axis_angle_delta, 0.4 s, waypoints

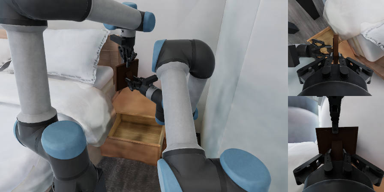R 572 214 755, 53 84 13, 85 -53 0, 38. L 579 238 846, 7 11 -99, 53 84 14, 18. Camera -355 -80 1202, 84 20 -50, 23 -97 0

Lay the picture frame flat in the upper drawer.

right position: 0.3 -0.6 0.7; rotation: -0.61 0.32 0.73 12.2; gripper: 0.0
left position: 0.5 0.7 0.4; rotation: -0.61 0.30 0.73 12.6; gripper: 0.0
